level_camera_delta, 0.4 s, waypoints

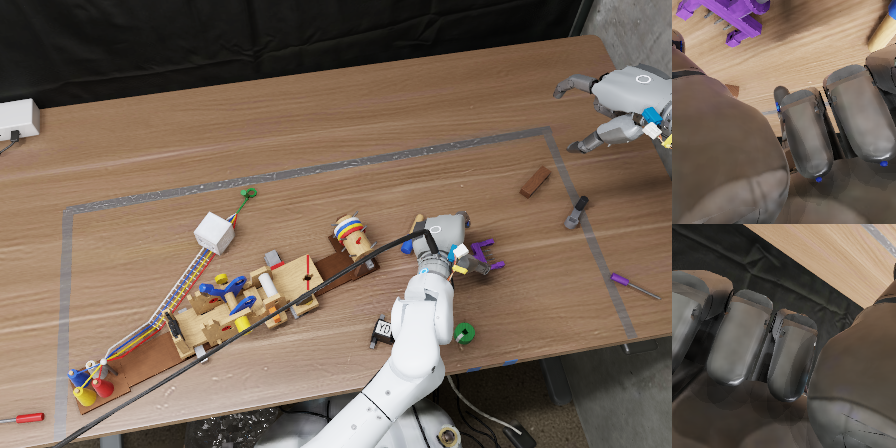R 378 815 613, -24 94 23, 15 27 -95, 78, tips -73 -118 233, -71 -211 234, -30 -145 134, -9 -147 131, 10 -153 122. L 251 1064 506, 41 91 11, -30 2 95, 79, tips -72 123 225, -73 218 225, -30 153 127, -9 155 123, 10 161 115. Camera 1131, 0 88 47, 100 0 0

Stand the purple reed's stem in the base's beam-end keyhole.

R501501500500500500503t500499500i500500500m500500500r500500500 L514527503500500500503t500501500i500500500r500500500
